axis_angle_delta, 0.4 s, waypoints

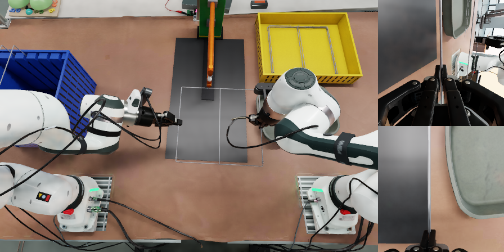R 246 -223 197, 1 0 -100, -6 -100 0, 4. L 263 100 196, -1 -88 -48, -3 -48 88, 6. Camera -48 32 1041, 33 3 -94, 0 -100 -3

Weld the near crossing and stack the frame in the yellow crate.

right position: 0.0 -0.1 0.0; rotation: -0.37 0.75 -0.55 0.3; gripper: 0.0
left position: 0.1 -0.1 -0.1; rotation: -0.88 0.14 -0.46 0.3; gripper: 4.5
